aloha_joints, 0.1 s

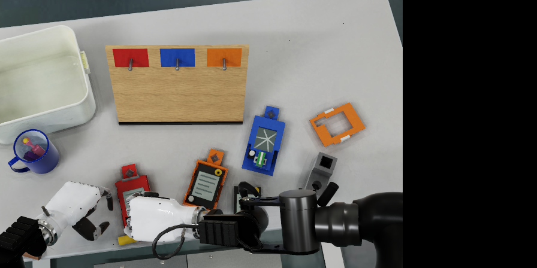R joints 65 -14 -2 93 -139 4 0, 302 88 76, -4 18 -98, -13 98 18, 35, tips -66 118 176, -73 173 192, -67 123 143, -86 121 132, -107 126 124. L joints -56 52 11 -105 81 18 13, 326 170 47, -18 -61 -77, 96 -27 -1, 24, tips 30 115 191, 33 175 200, 40 128 150, 61 130 141, 81 136 135. Camera 92 -1 1117, 35 -3 -94, -8 -100 0
[-0.986, 0.915, 0.199, -1.840, 1.417, 0.316, 0.220, 0.26, 0.030, 0.115, 0.191, 0.033, 0.175, 0.200, 0.040, 0.128, 0.150, 0.061, 0.130, 0.141, 0.081, 0.136, 0.135, 1.138, -0.236, -0.041, 1.620, -2.429, 0.064, -0.007, 0.40, -0.066, 0.118, 0.176, -0.073, 0.173, 0.192, -0.067, 0.123, 0.143, -0.086, 0.121, 0.132, -0.107, 0.126, 0.124]

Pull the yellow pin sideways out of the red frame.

[-0.986, 0.915, 0.199, -1.840, 1.417, 0.316, 0.220, 0.26, 0.029, 0.115, 0.191, 0.033, 0.175, 0.200, 0.040, 0.128, 0.150, 0.061, 0.130, 0.141, 0.081, 0.136, 0.135, 1.176, -0.149, -0.144, 1.546, -2.420, -0.004, -0.052, 0.36, -0.066, 0.118, 0.176, -0.073, 0.173, 0.192, -0.067, 0.123, 0.143, -0.086, 0.121, 0.132, -0.107, 0.126, 0.124]
